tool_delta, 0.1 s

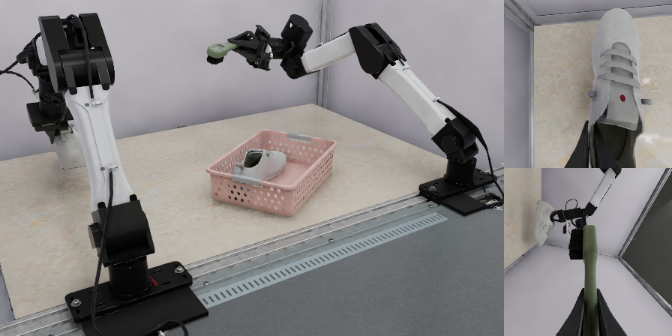R -55 262 1410, -85 -18 -50, 30 -93 -19, 14. L -464 432 1157, -26 89 37, 86 3 52, 6. Camera 555, 0 40 92, 100 0 0

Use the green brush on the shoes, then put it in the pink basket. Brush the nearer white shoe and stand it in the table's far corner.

R495516503498496499486 L503482530509507497494
